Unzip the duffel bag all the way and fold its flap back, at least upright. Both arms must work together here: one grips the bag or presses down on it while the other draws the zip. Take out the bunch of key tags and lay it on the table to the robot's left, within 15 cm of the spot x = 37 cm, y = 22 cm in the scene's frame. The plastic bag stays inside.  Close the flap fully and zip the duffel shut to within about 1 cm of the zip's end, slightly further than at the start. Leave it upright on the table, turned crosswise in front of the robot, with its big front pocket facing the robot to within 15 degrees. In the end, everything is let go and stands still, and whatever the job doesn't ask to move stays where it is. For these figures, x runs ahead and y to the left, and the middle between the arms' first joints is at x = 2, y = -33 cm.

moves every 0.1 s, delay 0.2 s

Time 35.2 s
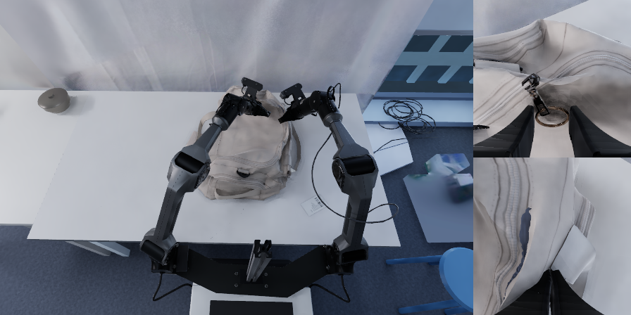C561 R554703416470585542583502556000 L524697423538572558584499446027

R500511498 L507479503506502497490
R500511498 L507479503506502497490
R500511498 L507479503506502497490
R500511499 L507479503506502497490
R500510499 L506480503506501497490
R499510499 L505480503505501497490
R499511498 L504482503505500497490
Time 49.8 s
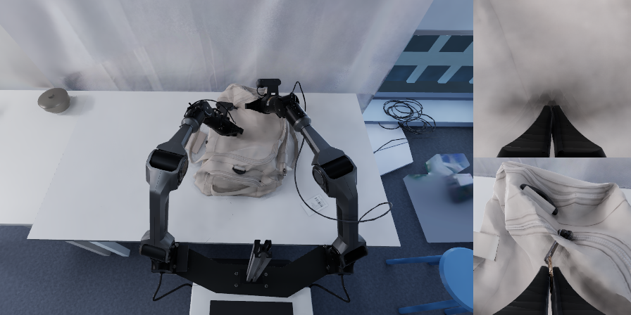C561 R525692423468571563595521524002 L502715401552584516577461449000

R527503516 L499515494496501502500
R523505512499500499500 L499515494496501502500
R523499499496499495500 L499515494496501502500
R527499488492499490500 L499514494496501502500
R527501479490496486500 L499515494496501502500
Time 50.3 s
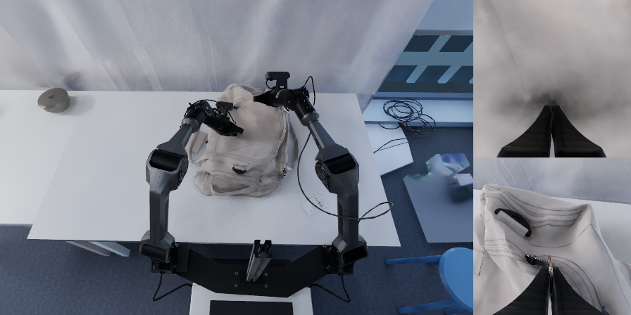C561 R533691428468570563595522524002 L502715401552584516577461449000

R526500475490494484500 L499515494496501502500
R524499472492491484500 L499515494496501502500
R522499469493490485500 L499515494496501502500
R519501466493491487500 L499515494496501502500
R516505464493492488500 L499515494496501502500
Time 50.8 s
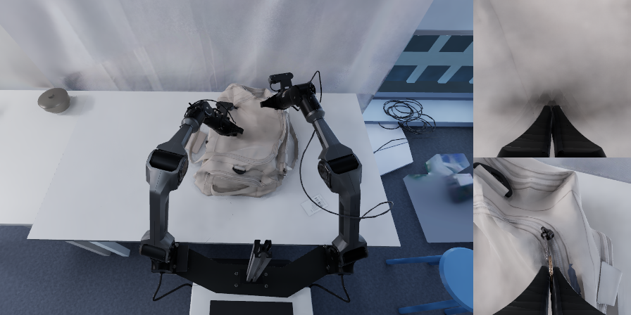C561 R541692421475582552595509530002 L502715401552584516577461449000

R512506464493493490500 L499514494496501502500
R509505464494493491500 L499515494496501502500
R505502473495495494500 L499515494496501502500
R503501475496494495500 L499515494496501502500
R501500476497493495500 L499515494496501502500
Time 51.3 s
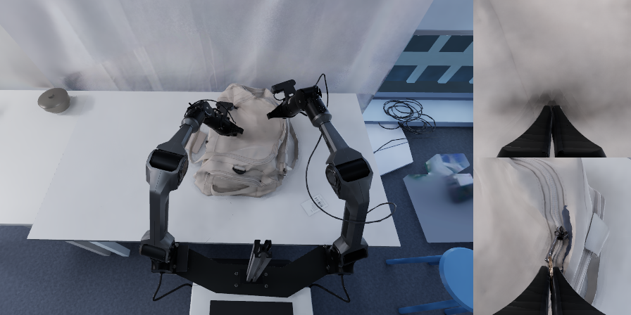C561 R546694409482588543592500539002 L502715401552584516577461449000

R500500475497493495500 L499515494496501502500
R499499479498494496500 L499514494496501502500
R498499481498494497500 L499515494496501502500
R497499482498494497500 L499515494496501502500
R497498482499494498500 L499515494496501502500
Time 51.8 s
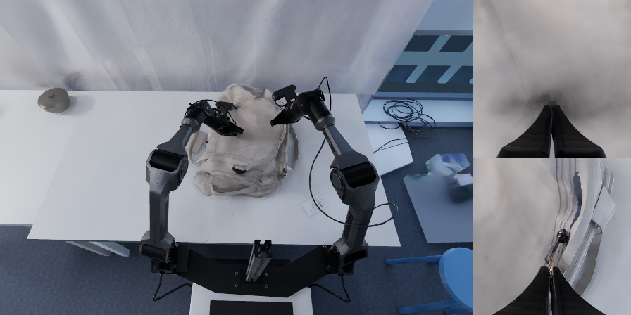C561 R548694402483591539589497546002 L502715401552584516577461449000

R496497482499494498500 L499515494496501502500
R496497483499494498500 L499514494496501502500
R495496486499495498500 L499514494496501502500
R494497488499496499500 L499515494496501502500
R494497489 L499515494496501502500
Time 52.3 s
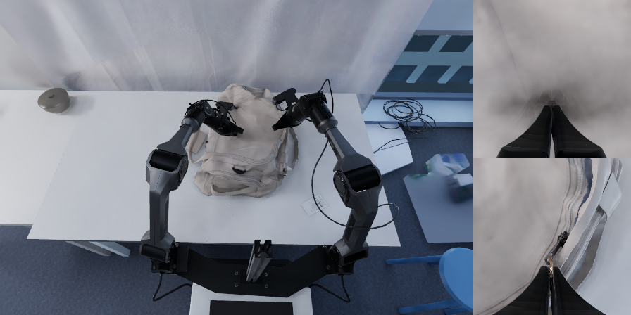C561 R549694399484592537586495551002 L502715401552584516577461449000

R494497490 L499514494496501502500
R494497491 L499515494496501502500
R494497491 L499515494496501502500
R494497492 L499514494496501502500
R495497493 L499515494496501502500
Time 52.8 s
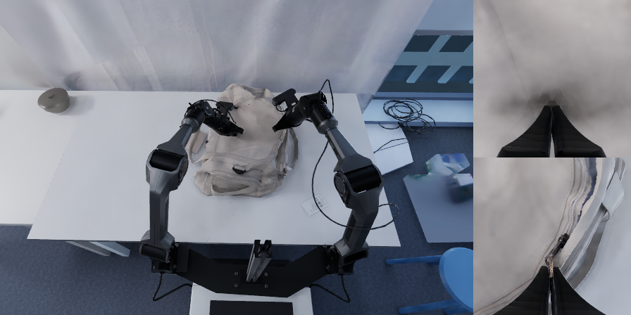C561 R549694398484592536585494552002 L502715401552584516577461449000

R497498496 L499515494496501502500
R498499498 L499515494496501502500
L499515494496501502500
L499514494496501502500
L499515494496501502500
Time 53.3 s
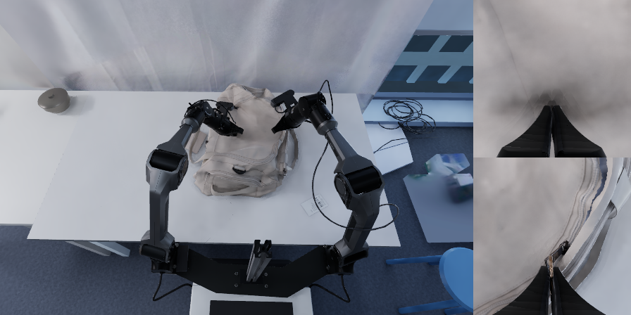C561 R548694396484592535584494553002 L502715401552584516577461449000

L499515494496501502500
L499515494496501502500
R497498490501498500500 L499514494496501502500
R493496480501496499500 L499515494496501502500
R487496472501491498500 L499515494496501502500
R483494468502486496500 L499515494496501502500
R479492466503484497500 L499515494496501502500
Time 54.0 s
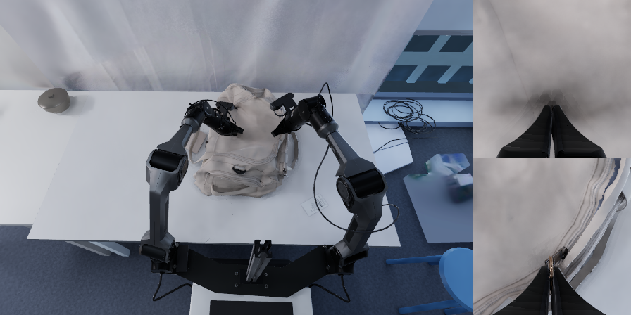C561 R547694391484593534583494556002 L502715401552584516577461449000

R478491466504484498500 L499514494496501502500
R483493467505486499500 L499515494496501502500
R487495467505488500500 L499514494496501502500
R487497468505491501500 L499515494496501502500
R485498468504493503500 L499514494496501502500
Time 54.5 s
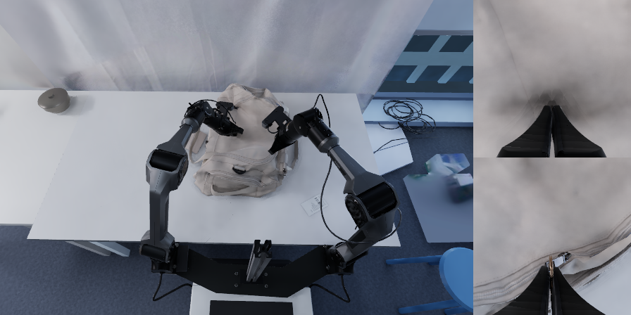C561 R540692375481593531569490572002 L502715401552584516577461449000

R479499472504496504500 L499515494496501502500
R473500475504499506500 L499514494496501502500
R467500481504502508500 L499515494496501502500
R464500487505504510500 L499515494496501502500
R461500497505506512500 L499514494496501502500
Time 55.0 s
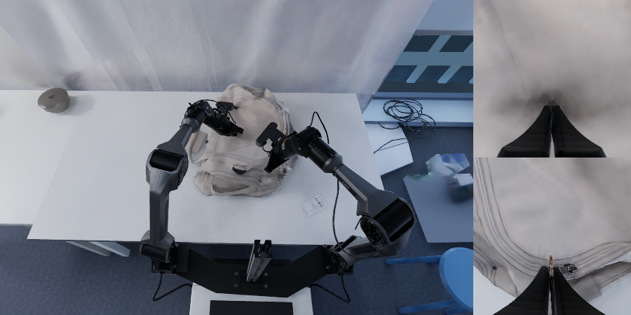C561 R532691360474591533562489578002 L502715401552584516577461449000

R459500505505508514500 L499515494496501502500
R458501513505508516500 L499515494496501502500
R458503519505507516500 L499515494496501502500
R457504523505507517500 L499515494496501502500
R457503524506507518500 L499515494496501502500
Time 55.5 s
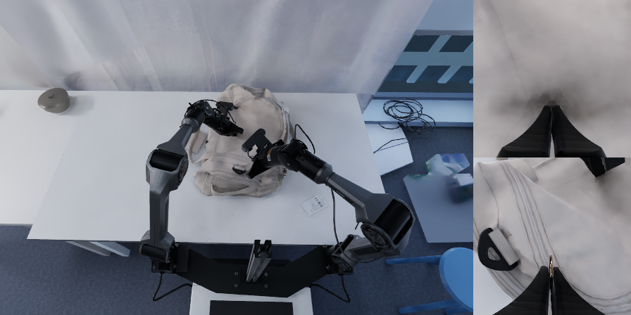C561 R516691358462584540568496573002 L502715401552584516577461449000

R456502525504507518500 L499515494496501502500
R456502525503507517500 L499515494496501502500
R456506523500506515500 L499515494496501502500
R457510521499506514500 L499514494496501502500
R461512518499505513500 L499515494496501502500
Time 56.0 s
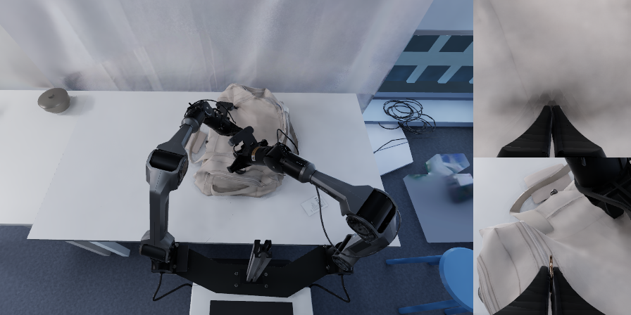C561 R500692365450572547574507567002 L502715401552584516577461449000

R465514515498505511500 L499515494496501502500
R468517512498504509500 L499514494496501502500
R471518509498503507500 L499514494496501502500
R478518505498501504500 L499515494496501502500
R482518504 L499515494496501502500
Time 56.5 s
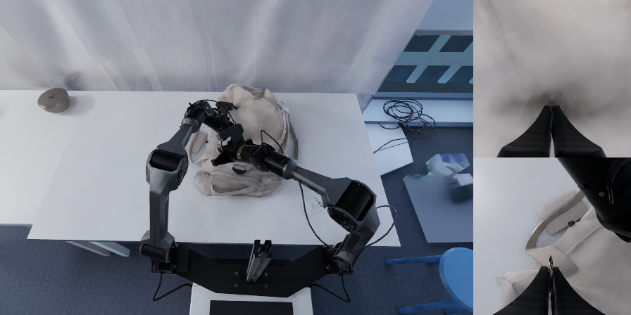C561 R487694371441563551576520562002 L502715401552584516577461449000

R483519503498501501500 L499514494496501502500
R485519504 L499514494496501502500
R487518505 L499515494496501502500
R489516505 L499515494496501502500
R488516505498500500500 L499515494496501502500
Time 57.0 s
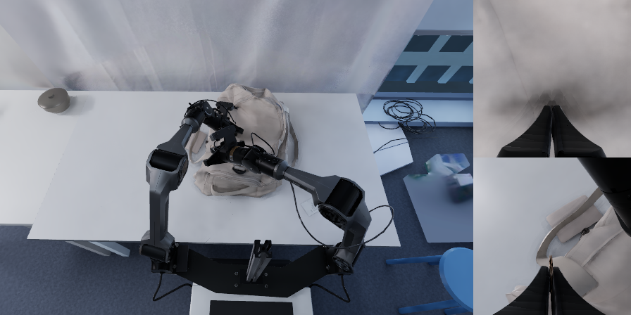C561 R481696372439561551575523562002 L502715401552584516577461449000

R486517505 L499514494496501502500
R485518505499500501500 L500514493495501502500
R487518503 L501515493495501502500
R489518502 L502514493495501502500
R490518502 L502514492495501501500
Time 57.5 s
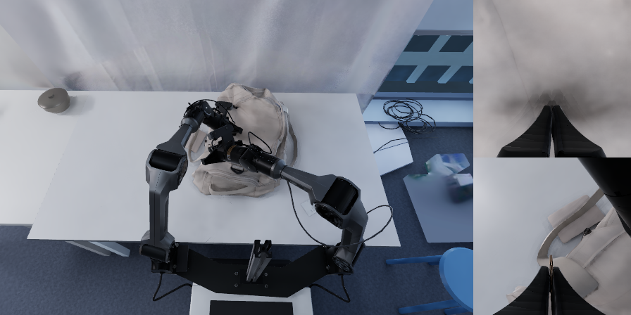C561 R479696373439561551576524561002 L501715402552584517577462449000

R490518502 L502514492495501501500
R490518502 L502514492495501501500
R490518501 L502514492495501502500
R490518502 L502514492495501502500
R490518502 L502514492495501501500
R490518501 L502514492495501501500
R490518501 L502514492495501501500
R490518501 L502514492495501502500
R490518501 L502514492495501502500
R490518502 L502514492495501501500
R500500500500500500500 L503514492495501501500
L502514492495501501500
R499503500 L502514492495501502500
R499503501 L502514492495501502500
R498503502 L502514492495501501500
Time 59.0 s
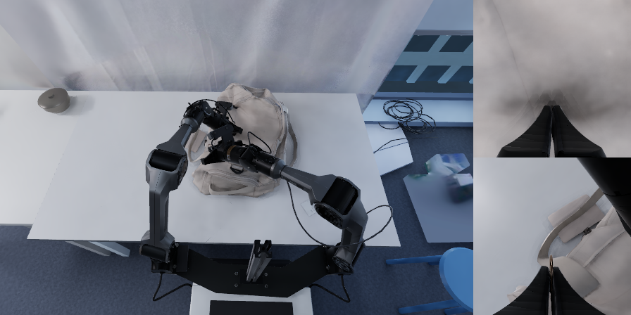C561 R479696372440561551576525560002 L501715402552584517577462449000

R499503502 L502514492495501501500
R499503503 L502514492495501501500
R499503503 L502514492495501502500
R495504503501499499500 L502514492495501502500
R491505504501497498500 L502514492495501501500
R491506507502497497500 L502514492495501501500
R491506509502497496500 L502514492495501501500
R496508512501500494500 L498507496495501501500
R501510515501501492500 L494500500495502501500
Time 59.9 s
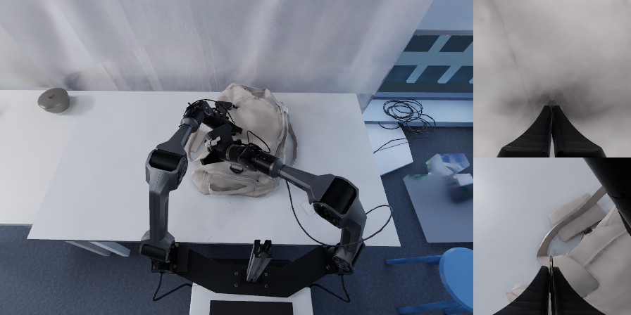C561 R478696373440563550575522562002 L501715402552584517578462449000

R507511516501503491500 L488491501497501500500
R512512515500504490500 L481483504499499499500
R516514513499505490500 L474474502501498498500
R520515511499506489500 L467464502504498497500
R518515509498505491520 L466458495505496500514
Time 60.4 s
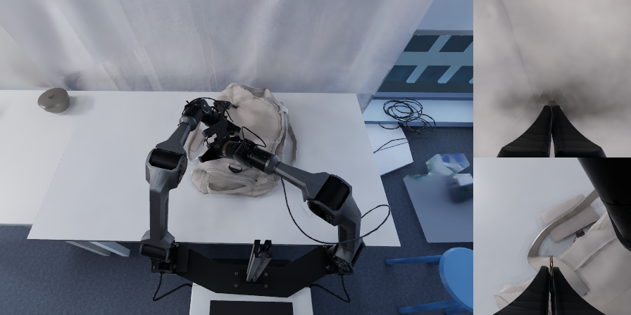C561 R478697376445566552577515562002 L498715403551585514578461450000

R515514507498504492520 L467453488506494502506
R512512505498503494512 L474458487505495502500
R512497501498504498500 L472462484505493503500
R514485497497505501500 L469465481505490504505
R516478494497506503500 L467465479506489505505
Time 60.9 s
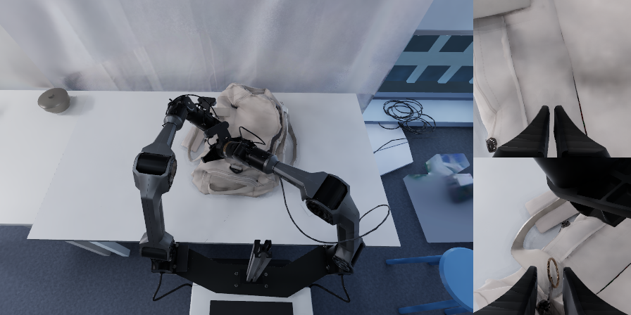C561 R481700377453571552580510559019 L485707401547586520582466454003

R518478493496508505500 L466464481509487505506
R520483494494510506500 L465463482511486505505
R521488495493511506500 L465464483511486504500
R524491496492512506505 L465464483511486504505
R526492498492513507505 L464465482512486504500
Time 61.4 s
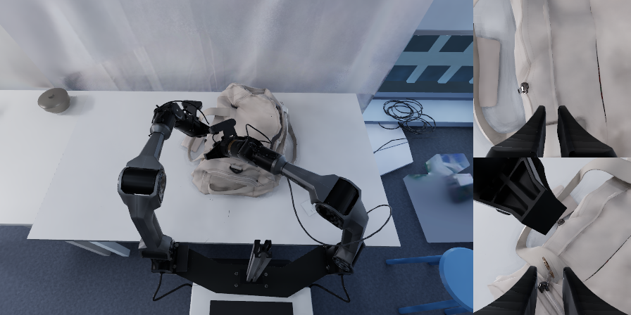C561 R486693374453570553584517552019 L471700392536589530590476465009

R527493500492514507500 L466465483512486504500
R527493500491514507500 L465465482512486504500
R527493500491515507500 L464465481512486505500
R526493500492514507500 L465466481511486505500
R527493500492514507507 L465467481511486505508
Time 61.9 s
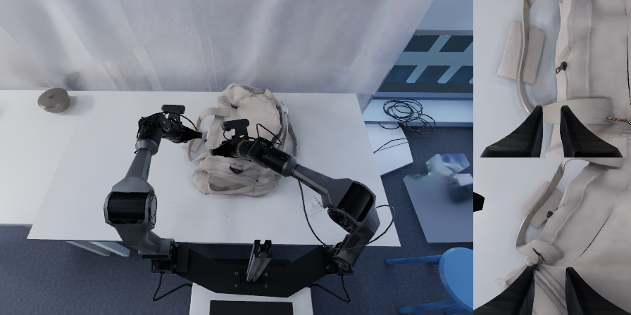C561 R493689371454571553588530536024 L457693384522587544597486479013

R528494500492515508507 L464466480512485504508
R527494499492514507500 L465467480512486504500
R527494499491514507500 L465467480512486504500
R527494499491514507500 L465467479512486505500
R526494499491514507500 L466467479512486505500
